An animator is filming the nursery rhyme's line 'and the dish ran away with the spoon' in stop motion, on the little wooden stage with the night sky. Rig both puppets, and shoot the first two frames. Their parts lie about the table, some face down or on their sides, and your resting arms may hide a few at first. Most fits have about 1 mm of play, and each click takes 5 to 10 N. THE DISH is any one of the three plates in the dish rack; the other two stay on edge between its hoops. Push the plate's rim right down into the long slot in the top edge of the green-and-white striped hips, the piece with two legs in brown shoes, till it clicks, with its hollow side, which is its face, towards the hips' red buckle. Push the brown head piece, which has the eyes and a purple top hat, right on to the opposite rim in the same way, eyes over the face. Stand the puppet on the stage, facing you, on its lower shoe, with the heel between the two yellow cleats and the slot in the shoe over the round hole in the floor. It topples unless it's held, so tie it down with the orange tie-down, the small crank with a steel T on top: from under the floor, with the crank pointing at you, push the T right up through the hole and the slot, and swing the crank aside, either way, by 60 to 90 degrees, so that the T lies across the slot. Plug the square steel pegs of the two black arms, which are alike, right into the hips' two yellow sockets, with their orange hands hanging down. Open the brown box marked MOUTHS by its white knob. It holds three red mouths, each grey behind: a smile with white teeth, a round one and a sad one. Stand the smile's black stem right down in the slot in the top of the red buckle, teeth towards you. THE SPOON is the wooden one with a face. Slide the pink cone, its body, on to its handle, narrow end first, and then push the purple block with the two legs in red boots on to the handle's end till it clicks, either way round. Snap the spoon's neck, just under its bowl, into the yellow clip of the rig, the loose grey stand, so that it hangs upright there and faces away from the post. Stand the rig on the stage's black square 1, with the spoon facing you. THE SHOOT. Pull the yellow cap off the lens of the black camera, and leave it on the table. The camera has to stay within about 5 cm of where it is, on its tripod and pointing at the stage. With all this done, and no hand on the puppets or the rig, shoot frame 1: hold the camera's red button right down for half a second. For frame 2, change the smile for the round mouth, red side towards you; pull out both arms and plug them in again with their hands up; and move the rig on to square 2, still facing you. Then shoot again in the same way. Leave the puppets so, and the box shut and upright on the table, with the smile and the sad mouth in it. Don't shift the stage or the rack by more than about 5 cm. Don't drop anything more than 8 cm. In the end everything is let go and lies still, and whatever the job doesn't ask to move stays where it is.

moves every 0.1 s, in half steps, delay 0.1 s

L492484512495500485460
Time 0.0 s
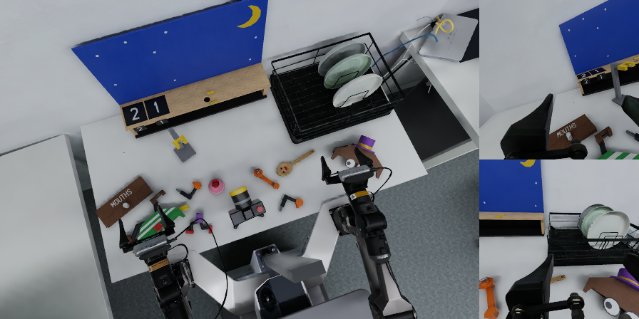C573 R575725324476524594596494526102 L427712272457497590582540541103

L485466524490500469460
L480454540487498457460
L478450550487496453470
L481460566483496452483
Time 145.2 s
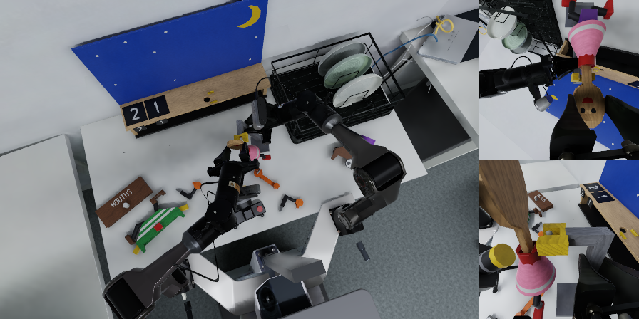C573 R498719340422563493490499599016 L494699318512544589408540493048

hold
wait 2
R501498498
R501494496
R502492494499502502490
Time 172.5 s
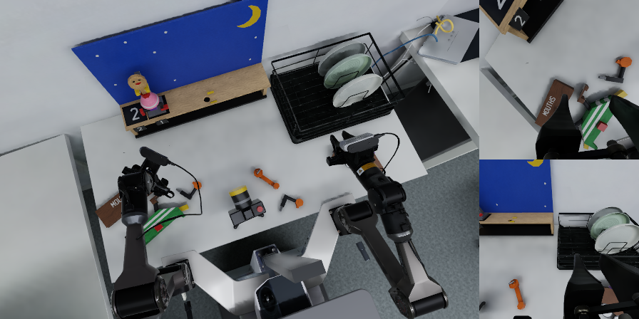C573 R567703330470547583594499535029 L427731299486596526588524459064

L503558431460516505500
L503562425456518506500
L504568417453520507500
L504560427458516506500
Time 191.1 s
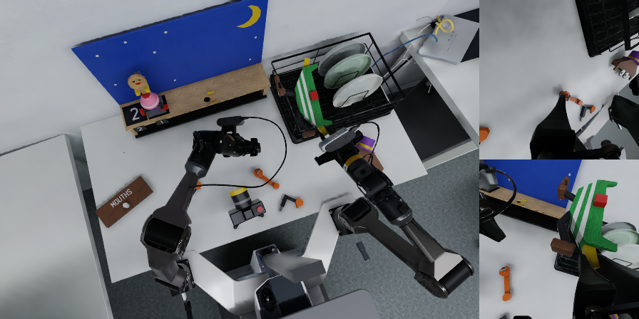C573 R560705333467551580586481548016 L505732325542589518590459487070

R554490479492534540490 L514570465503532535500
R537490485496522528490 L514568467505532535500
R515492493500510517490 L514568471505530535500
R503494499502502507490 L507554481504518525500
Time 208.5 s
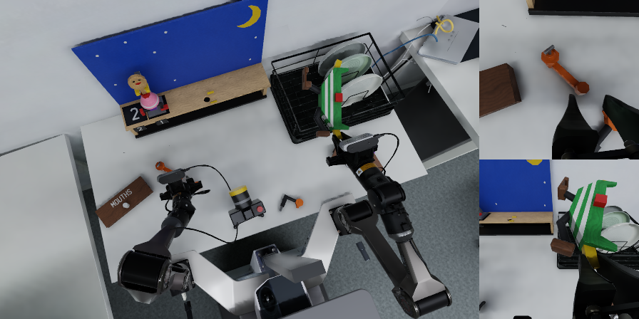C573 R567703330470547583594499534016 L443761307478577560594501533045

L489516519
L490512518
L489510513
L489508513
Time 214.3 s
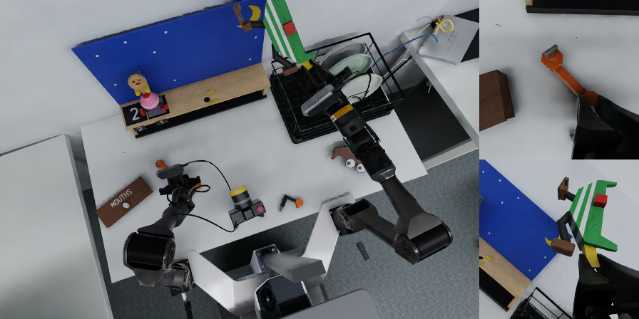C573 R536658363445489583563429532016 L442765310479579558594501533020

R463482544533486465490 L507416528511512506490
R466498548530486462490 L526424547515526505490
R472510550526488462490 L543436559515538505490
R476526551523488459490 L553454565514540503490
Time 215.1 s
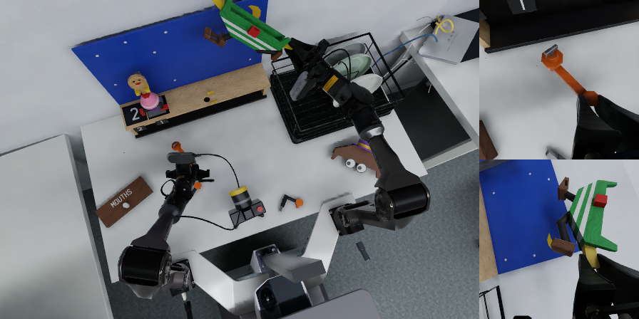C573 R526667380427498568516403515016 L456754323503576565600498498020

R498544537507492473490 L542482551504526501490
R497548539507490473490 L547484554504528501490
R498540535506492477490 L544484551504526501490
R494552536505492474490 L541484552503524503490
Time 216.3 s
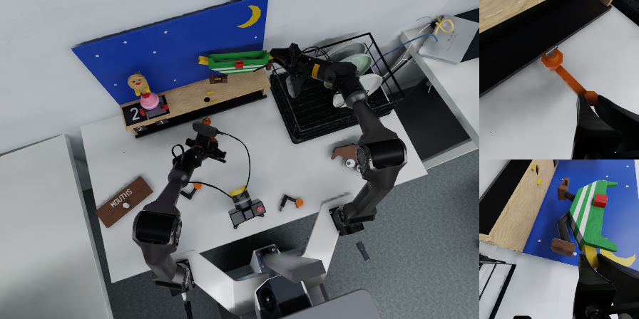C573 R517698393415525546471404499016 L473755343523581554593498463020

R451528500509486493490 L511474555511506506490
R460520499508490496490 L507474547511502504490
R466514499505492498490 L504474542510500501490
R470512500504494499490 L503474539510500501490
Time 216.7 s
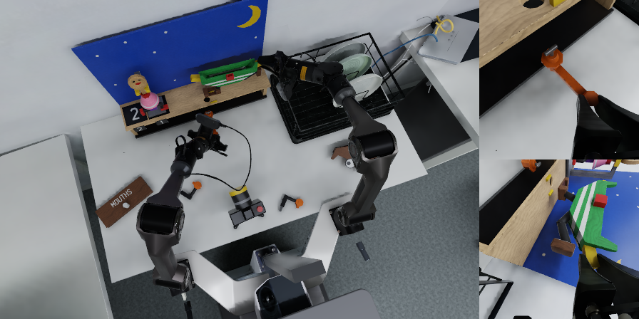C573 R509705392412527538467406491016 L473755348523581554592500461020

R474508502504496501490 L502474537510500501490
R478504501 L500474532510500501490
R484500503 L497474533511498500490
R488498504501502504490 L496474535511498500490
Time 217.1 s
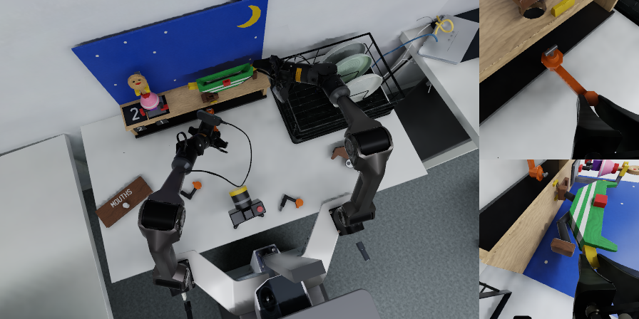C573 R507708391411528535466407488016 L474755350523581554592501460020

R490502505 L495474539513498500490
R490506503 L492474540513498500490
R490504503 L494474536510498501490
R493502502 L496474530511498500490
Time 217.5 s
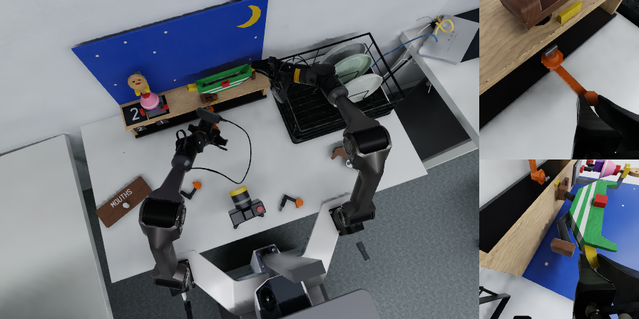C573 R506710391410527535466407486016 L473755353523581554592501460020

R495500502497504503490 L497474527510498501490
R497498503497504503490 L497474522511498500490
R497498503495504502490 L498474523511498500490
R497496503495504502490 L498474523511498500490
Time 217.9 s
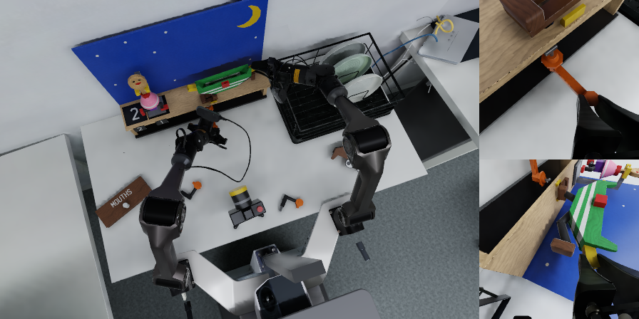C573 R506710391410527535466407486016 L473755354523581554592501460020

R497496503497504503490 L498474523511498500490
R499496504 L500478519511498500490
R501496504 L499484515508498501490
L499488510506498500490
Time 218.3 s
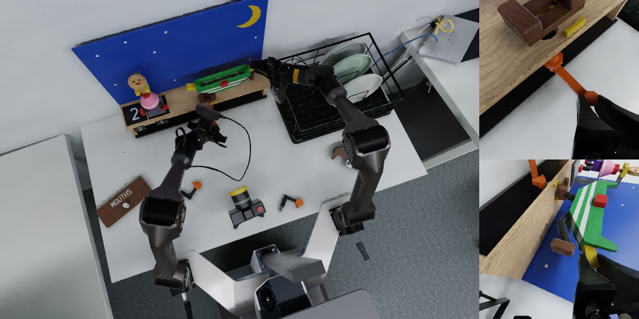C573 R505710391410526535468406487016 L473753356522580556592502460020

L500490506
L501494503
L502494501
L500496500
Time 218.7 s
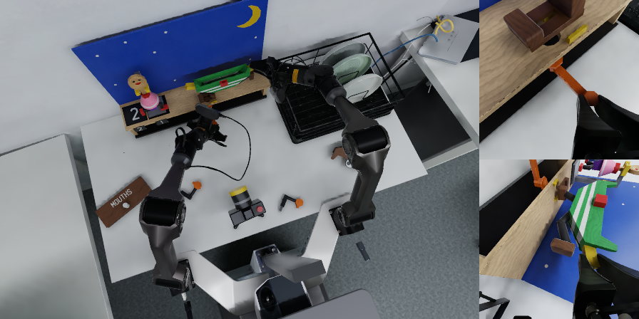C573 R505710391410526535468406488016 L472752356522579557592503461020

hold
hold
hold
hold
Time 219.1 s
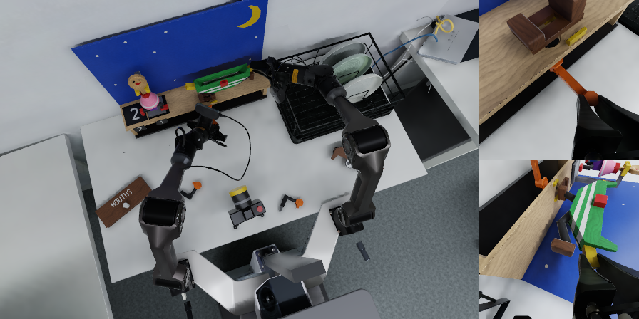C573 R505710391410526535468406488016 L472752357522579558592503461020

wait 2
R500504500
R501508498499502502490
R500512500
R500512500
R497510501
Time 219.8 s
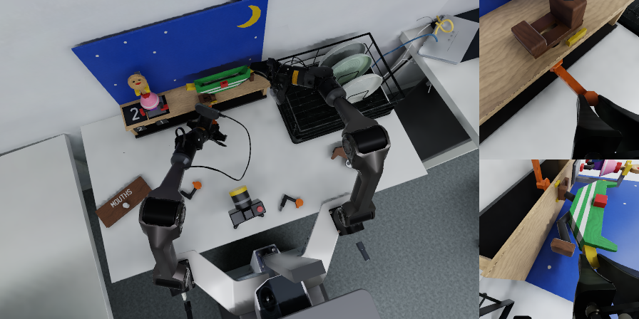C573 R505711391410526536468406489016 L472752357522579558592503461020

R497512501
R497510501
R498510499
R498510499
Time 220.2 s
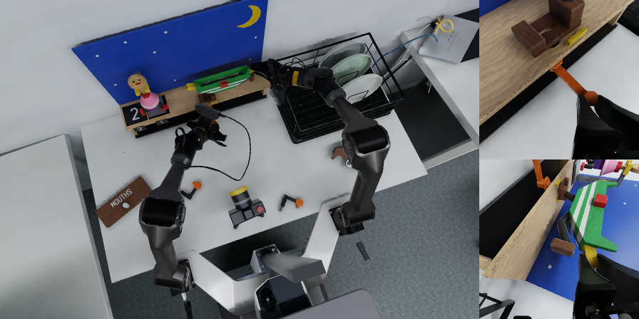C573 R505712391410526536468406488016 L472752356522579558592503461020

R496510501
R496508501
R496506501
R497506501
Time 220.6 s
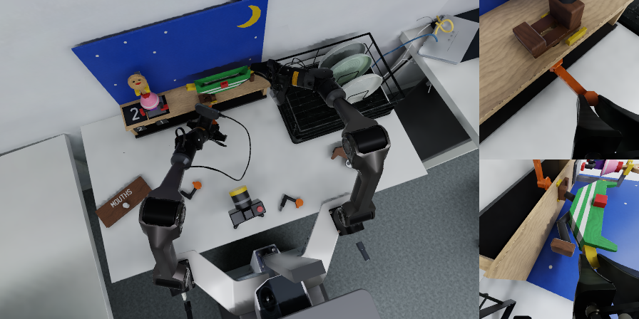C573 R505712391410526536468406488016 L472752356522579558592503461020

R499506502
R499504502
hold
hold
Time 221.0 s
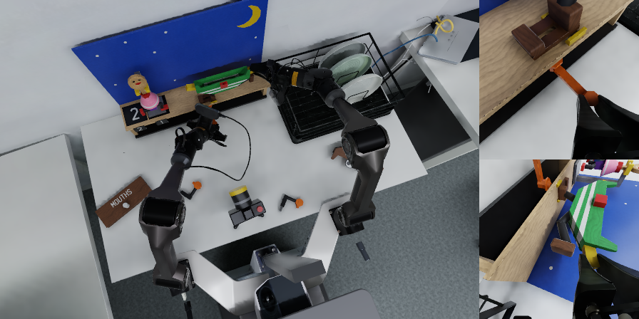C573 R505713391410526536469406489016 L472752356522579558592503461020

hold
hold
hold
L500498500501502498490
L497496501
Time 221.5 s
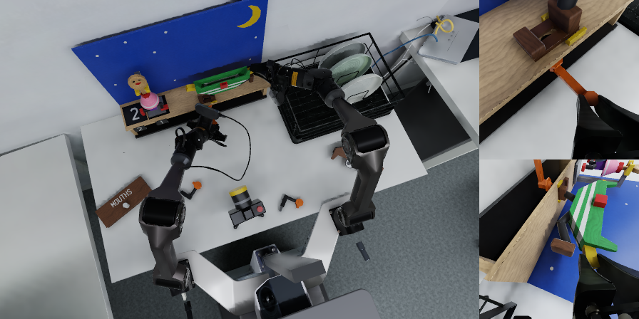C573 R505713391410526536468406489016 L472752356522579558592503461020

L497494501
L496492501
L498490499
L499488497
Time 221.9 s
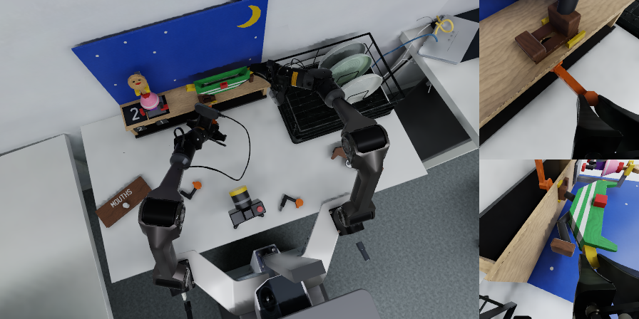C573 R505713391410526536468406489016 L472751357523578558592503460020

L501486498
L499486497
L498484499
L500482500
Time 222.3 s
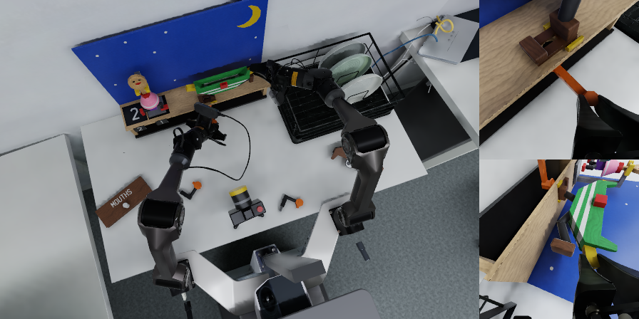C573 R505713391410526536468406488016 L472749356523578558592502461020

L498480499
L498480499
L498480499
L498480499
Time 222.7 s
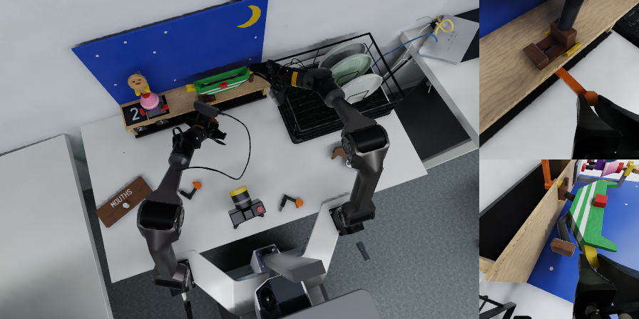C573 R504713391410526536468406488016 L472747356523578558592502461020

L498482499
L499484502
L499486502
L499486502
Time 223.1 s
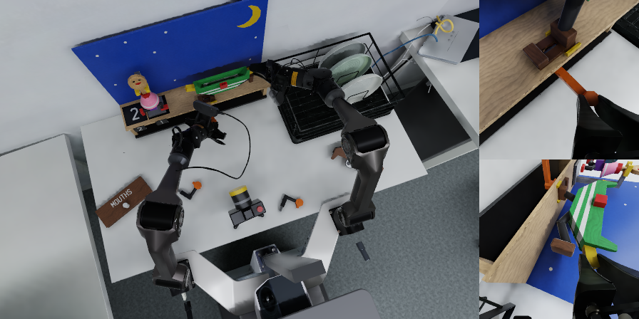C573 R504713391410525536469406488016 L472746356523579557592501461020

L499486504
L499488502
L499488502
L501490503
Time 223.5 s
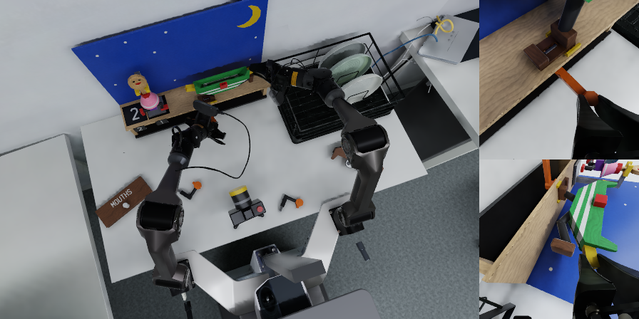C573 R504713391410525536469406488016 L472745356523579557592501461020

hold
hold
hold
L507500505501490498490
L516500508501478498490
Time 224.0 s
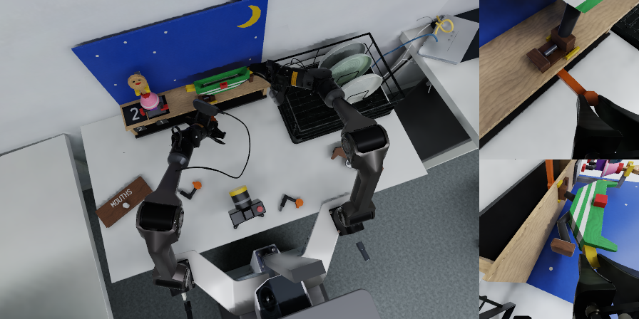C573 R504713391410526536468406488016 L472745356523578558592502461020

L519500511501470498490
L521500514501466496490
L521500514501466496490
L520500515501466496490
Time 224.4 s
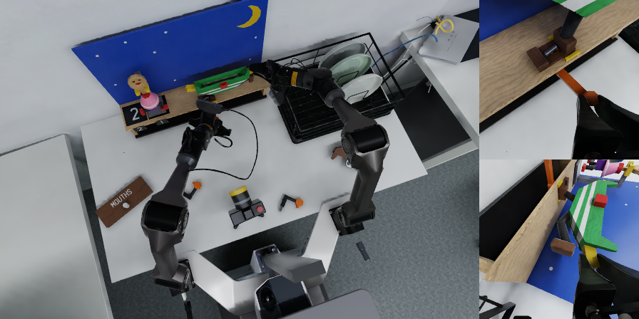C573 R504713391410526536468406488016 L475745358513579560597502477020

L520502515501464498490
L519502517501462498490
L519502519501460498490
L518500521501460498490
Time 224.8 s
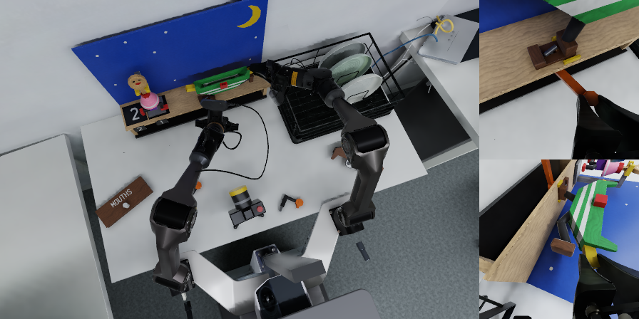C573 R504713391410526536468406488016 L478745360502579562600502495020

L512502515500472500490
L508502513500474500490
L509502512499476502490
L508502513499476502490
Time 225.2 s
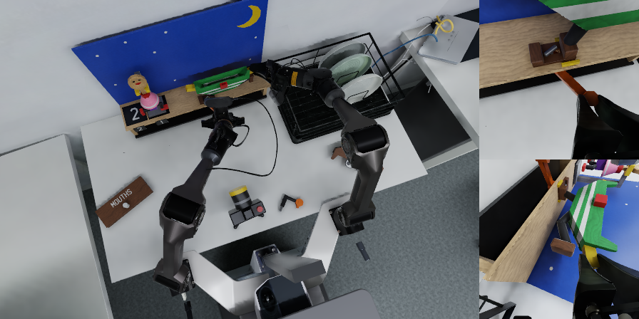C573 R504713391410526536468406488016 L481744363491579561599500514020

L508504513499476502490
L508504513499476502490
L508502513499474502490
L505504510499482504490
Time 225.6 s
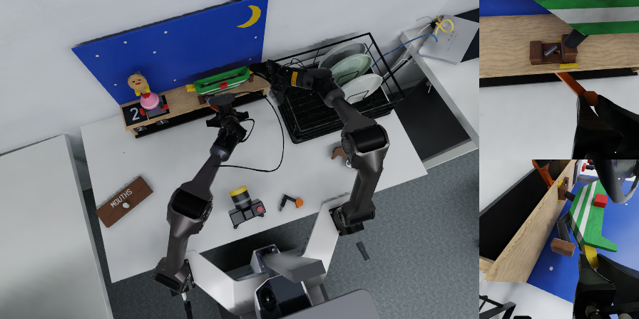C573 R504713391410526536468406488016 L483744365484579560596500527020

L501504504499490504490
L497504501
L498504499
L498504499
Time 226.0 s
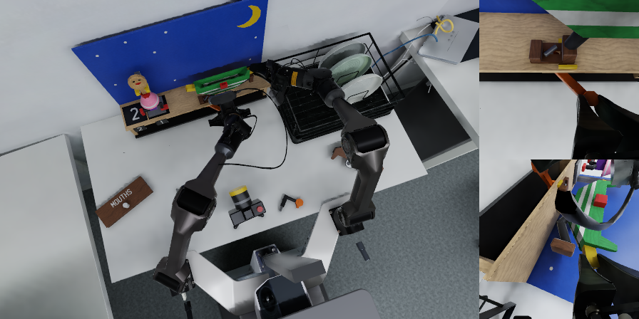C573 R504713391410526536468406488016 L483744366480579558595500532020

L498504499
L498504499
L498504499
hold
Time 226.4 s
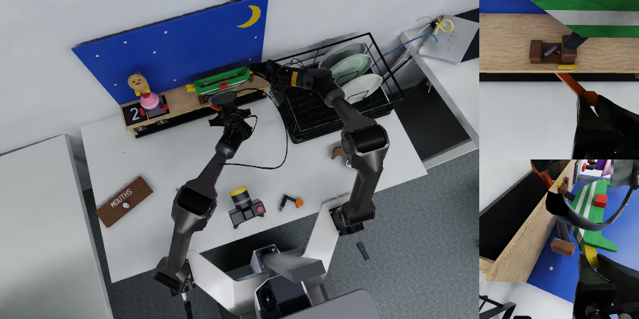C573 R504713391410526536468406488016 L483744366479579558595501532020

hold
hold
L498502499499500502514
L498502499500500500513
L498502499500500500511
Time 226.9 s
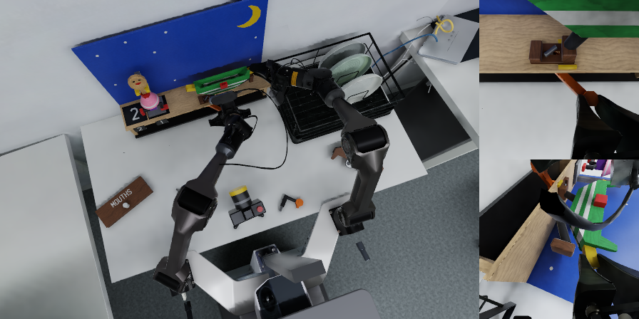C573 R504713391410526536468406488016 L483744366478578559595502532031

L501506498
L501506496
L501506496
L503506503508500501500
L506506508520498505500
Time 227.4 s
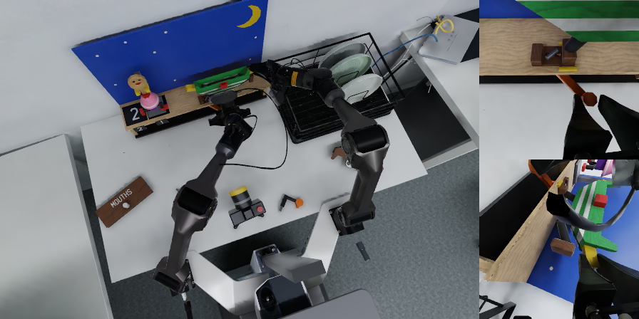C573 R504713391410526536468406488016 L482744366478578559594502533031

L509504516529500508500
L517502519533502509500
L519500519533502509500
L517500519533502509500
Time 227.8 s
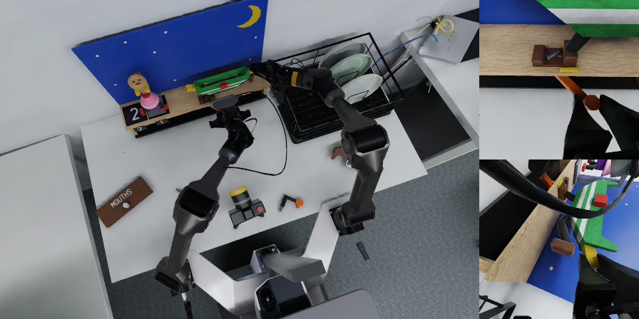C573 R504713391410526536468406488016 L483745368473566570594502535031

L515502518534502512500
L513508517531502513500
L514512520528502512500
L514510520524504510500
